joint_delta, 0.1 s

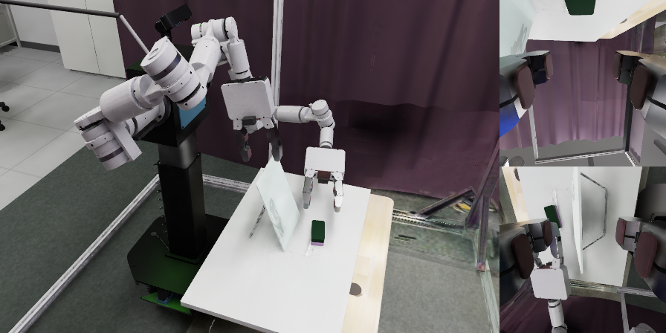R joints 29 85 17 -100 -71 -105 10, 398 -110 315, 24 -1 -97, -97 4 -24, 101. L joints -115 -94 107 -80 -72 67 -113, 617 -71 128, 17 -96 -22, 99 16 3, 101. Camera 787 -1302 1131, -28 78 -56, 94 34 0

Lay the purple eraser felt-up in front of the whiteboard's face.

done
